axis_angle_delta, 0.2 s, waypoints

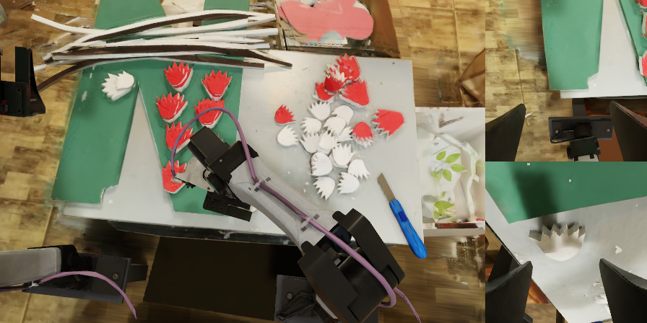R 201 -82 41, 2 3 -100, 99 -17 1, 70. L 272 324 296, 44 0 -90, 0 -100 0, 87. Camera 51 -84 840, 28 3 -96, 11 -99 0

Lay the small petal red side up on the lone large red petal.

right position: -0.6 0.1 -1.0; rotation: 0.89 0.19 0.40 2.5; gripper: 6.9
left position: 0.0 0.0 0.0
